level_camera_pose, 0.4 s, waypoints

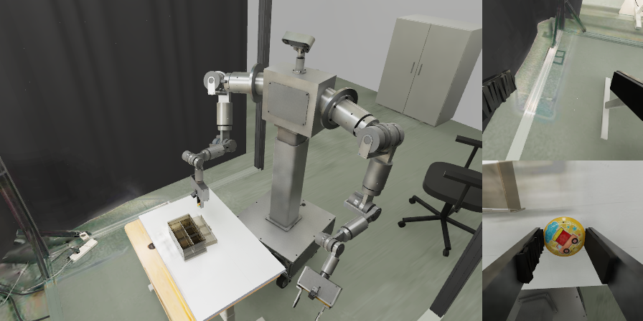R -245 1284 1417, -4 100 -2, -51 -1 86, 41. L 267 1265 727, -49 68 -55, -76 -1 66, 96. Base. Camera 1375, 0 56 83, 100 0 0
R439821604496600498449499586041 L567816432451568445424499566096 B500500500

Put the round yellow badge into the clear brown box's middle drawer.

R440819580494600497449500586036
